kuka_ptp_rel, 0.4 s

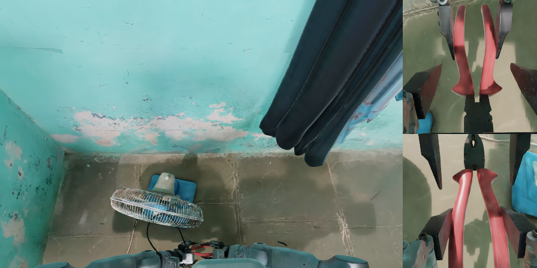R joints -45 40 -56 96 2 8 -6, 199 18 117, 14 81 -57, 97 1 26, 52. L joints 42 -29 61 -110 -3 9 2, 194 47 136, 21 -65 -73, -96 -1 -27, 72. Camera 76 58 1525, 48 -3 -88, -2 -100 2

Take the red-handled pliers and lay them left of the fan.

R: GRIP(10.9)
L: PTP_REL {A1 0.04, A2 -1.24, A3 0.03, A4 1.13, A5 0.01, A6 0.13, A7 -0.07}
L: GRIP(71.6)
